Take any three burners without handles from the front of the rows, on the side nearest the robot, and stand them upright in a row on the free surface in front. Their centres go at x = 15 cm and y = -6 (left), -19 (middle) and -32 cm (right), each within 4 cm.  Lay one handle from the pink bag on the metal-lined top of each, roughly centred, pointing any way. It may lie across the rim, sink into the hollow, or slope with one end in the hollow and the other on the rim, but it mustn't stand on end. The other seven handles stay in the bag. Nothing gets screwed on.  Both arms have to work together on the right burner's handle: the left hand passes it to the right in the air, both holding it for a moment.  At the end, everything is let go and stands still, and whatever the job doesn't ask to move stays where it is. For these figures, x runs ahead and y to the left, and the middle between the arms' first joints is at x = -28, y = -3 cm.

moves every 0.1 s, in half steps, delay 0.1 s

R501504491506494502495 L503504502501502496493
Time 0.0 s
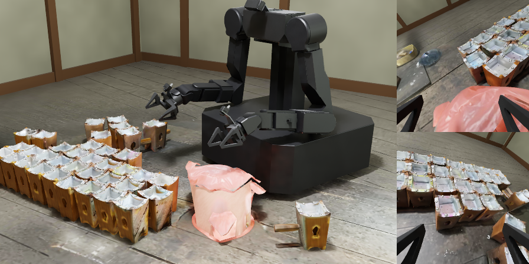C520 R449658735423538449438468571100e535651819 L514659643422538451459527587099e625652690

R499504480509490504495 L504500501498504492493
R501510467517482507486 L510502500496508488481
R498514457520478509489 L514502497494512484486
R494514452522476510482 L516502499494514481474
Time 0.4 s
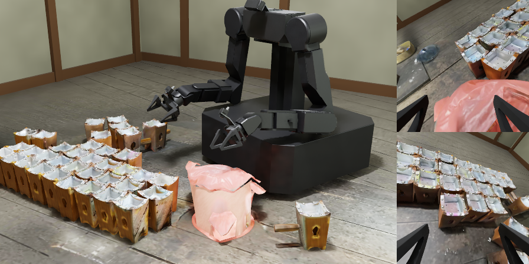C520 R451660729428541444431460560083e531651819 L516662644424546454465531588077e626651688

R497520452525474510489 L515500503495514479482
R497520452527474511482 L517502504495514479475
R497518452526474508489 L515500503495516479485
R495518451526474508491 L514502500493516478492
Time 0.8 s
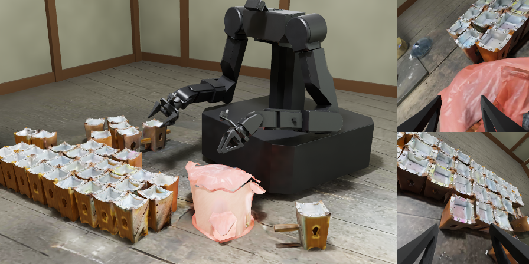C520 R453665720437548439424448538059e520649817 L521667646430560461480537591042e630648681

R493516449524474511500 L511496498492516480500
R495520451525474510500 L508494498495516479500
R497522452528474509500 L508494498495516479500
R494520452527474511500 L508496498492516480500
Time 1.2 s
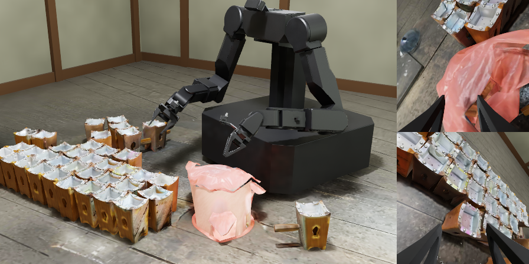C520 R454669710446556437422439513057e510646812 L525671647438571467497540592042e632645675

R494518452525474510500 L510498500492516480500
R494522455525474510500 L510498500495514479500
R494520452525474510500 L509498497495514479500
R494520452525474510500 L508498496494516481500
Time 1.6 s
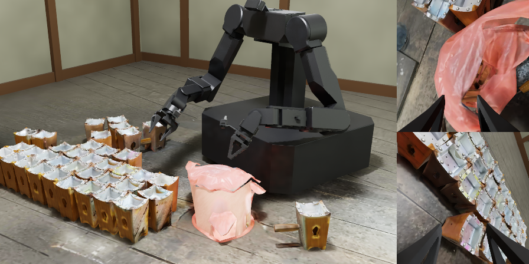C520 R455674701454564438426434486057e499641804 L529673648449581471513541590042e631642669

R494518448525474510500 L511504495495516479500
R500518444523474509500 L512510493494514477500
R503518439523474509500 L511516491494514477500
R502518443526474508500 L512524489496516478500
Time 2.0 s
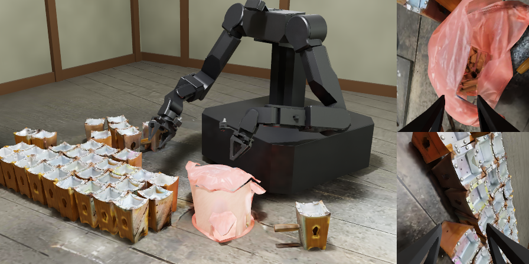C520 R455679691462574444436435458057e489635792 L532677650461588474532539586042e629639662

R501518445526474508500 L514532483496516478500
R498518443523474509500 L514548473496518481500
R500520447522476507500 L509556470497516483500
R498516464515484506500 L510542468495508487500
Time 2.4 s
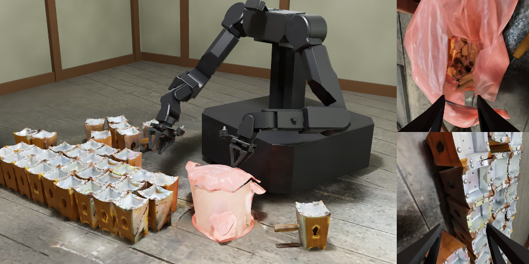C520 R456682682468580449447440440057e484630781 L535686648469592477546536581042e627637659

R495520472511490505500 L504530473497506493500
R490526476511490505500 L500522476498508496500
R492526473511492502500 L502522472496506495500
R490516472508494503500 L501518474
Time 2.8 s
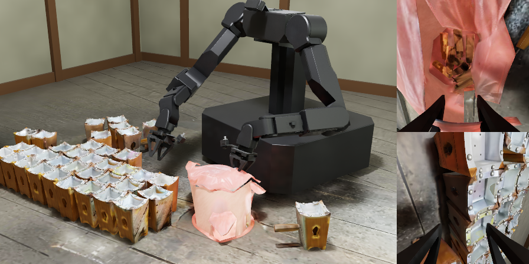C520 R456688678470583453453444432057e482626772 L535692646471593478552534579042e626636656

R492508480503494502500 L499510480
R491510489 L501506481498502499500
R488510492 L498502482
R491508489 L497502479497502498500
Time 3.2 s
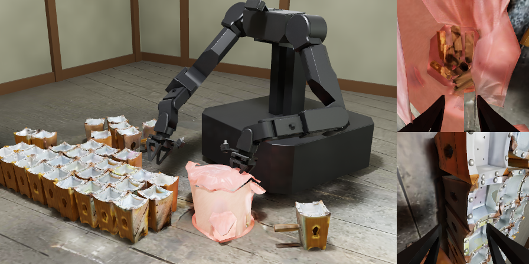C520 R455691676471584454454445430057e482624767 L536695645472594479553533578042e625636656

R494504484 L499504480
R492504483 L496502481496502499500
R492504487 L498502482
R491500492 L497498483
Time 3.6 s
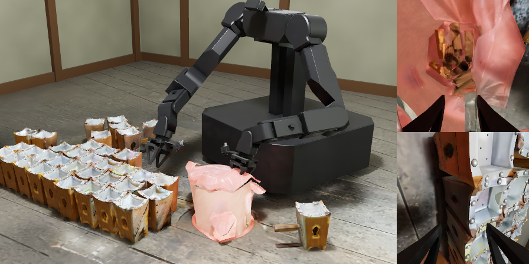C520 R455693674471584453454445430057e483623765 L536697645472594479554533577042e624636655

R493496493 L497494483
R494490491 L496492485
R496490488 L496492485
R496488488 L497494486
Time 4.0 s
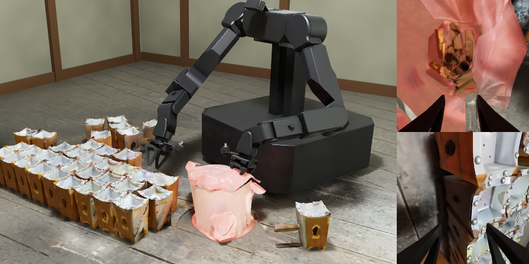C520 R454694675471584454454445430057e483623765 L535696643472594478554534577042e624635655

R498488489 L500498493
R498492492
R499496497
hold
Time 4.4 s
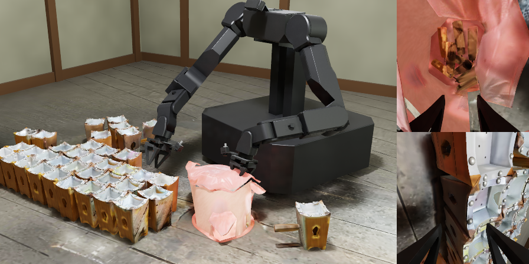C520 R454693673470583453455444430057e483622762 L536696643472594478554534577042e624635654

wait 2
R495512489
R489528480498500503500
R486544481
R486554488503504499500
R481554496
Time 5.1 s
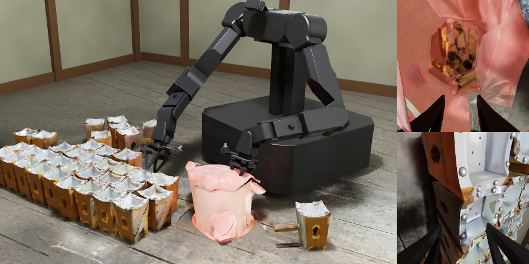C520 R453698667470581449457441432057e485621755 L536696643472594478554534577042e624635654

R480548501504504501500
R484532509504504501470
R490522518507504500470
R491510516503502499482
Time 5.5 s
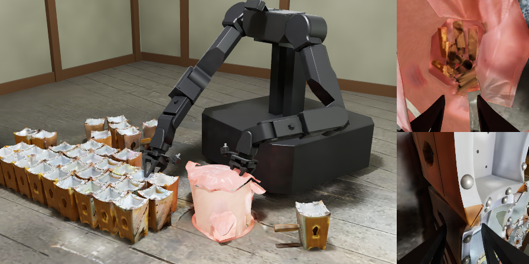C520 R451703665469581450457441432026e488618747 L535696643472594478554534577042e624635654

R492506512
R495506511
R495506511
R495506511 L495502497501502498500
R495506511 L490506493503502495500
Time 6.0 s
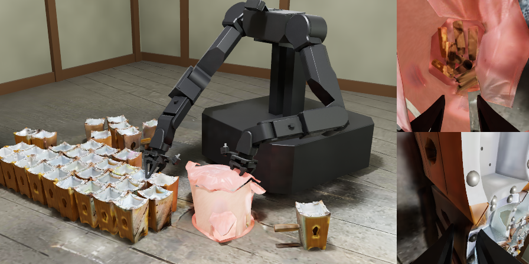C520 R451703666469581450457441432026e488618747 L535696642473594478555534576042e623635653

R505506518507502497492 L483510489505502493500
R515504525512502493492 L480514491507502493500
R526500530515502489483 L475520495508502491500
R539500529517500485487 L470522494507500490500
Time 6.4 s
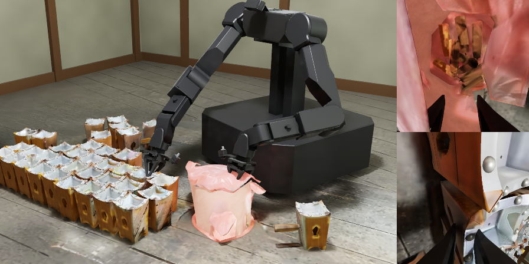C520 R452704672471587460454451426014e487618750 L534698637478595479558530576042e617634651

R545492523517500482487 L461524500510502490500
R544482513514500483489 L458526505512502489500
R540472520517498482490 L464524500511502491500
R531466521516500484490 L471522504510502492500
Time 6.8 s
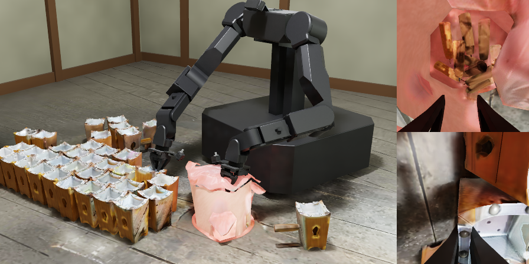C520 R459703680481595476450470419012e485619754 L528701633485598483561522576042e608633648

R521466512508500488490 L480518508507500493500
R516468501504500491490 L480516515508500496500
R520470499504500491490 L478512519507502497500
R515470496503500492490 L479510517
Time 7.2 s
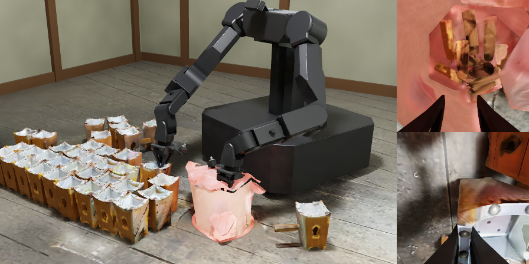C520 R463700687489598487447483417012e483619756 L527703631490598486562517577042e603632647

R510470492500500493490 L478508519
R507474493501500496490 L482508519506502499500
R502476487 L485506521
R503476485498500496490e489486498 L482504519
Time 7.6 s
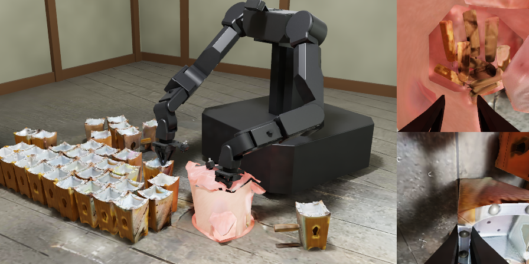C520 R464698689491599491447487416012e483619757 L526704630491599486562516577042e600631646

R507476490499500494490e489486498 L479506520
R498476496503498499490 L479506520506504499500
R499480497 L479506520
R503482488 L482504519
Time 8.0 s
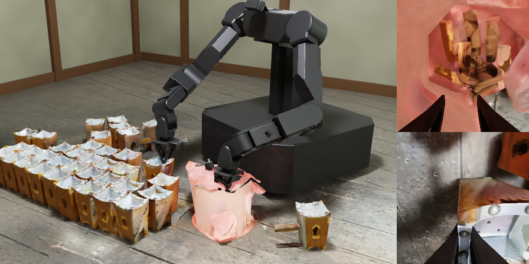C520 R465697691494600494446492416012e482618757 L525704630492599487563515576042e599631646

R505484482 L485504521
R507486483 L487506523
R506488485 L487506523
R506488485 L489504519
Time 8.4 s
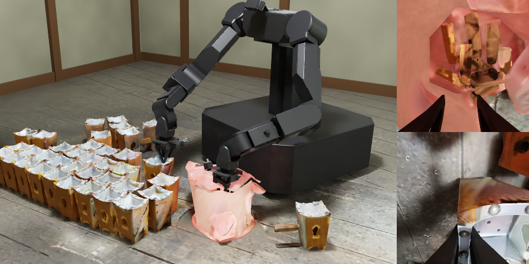C520 R465696690493600494447491416012e482618757 L523705632492599489563514576042e597631646

R506488485 L496502509
R505490486 L499502504
R502494489
R502494494
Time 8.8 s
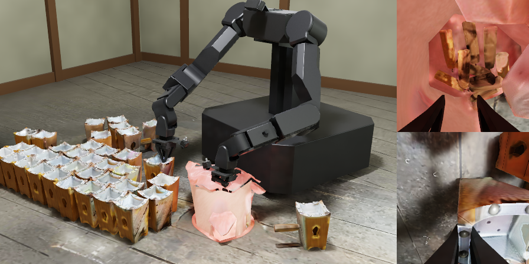C520 R465695689494600492447490416012e482618757 L523705632492599489563514576042e597631647

R501496496
R499496494
hold
hold
hold
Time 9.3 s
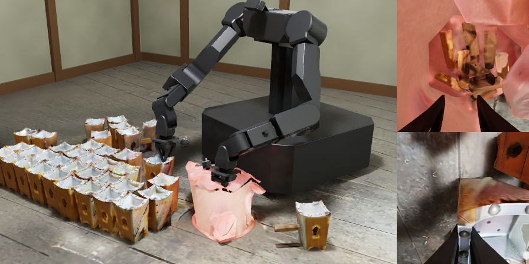C520 R465694689494599492447490416012e482618758 L523705632492599489564514576042e596631647

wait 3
R518502510502508497490 L494512501
R532502517502514497490 L489524505500504500500
R563508521498522492490 L490534508
R586520537502526489490 L484530499500502500500
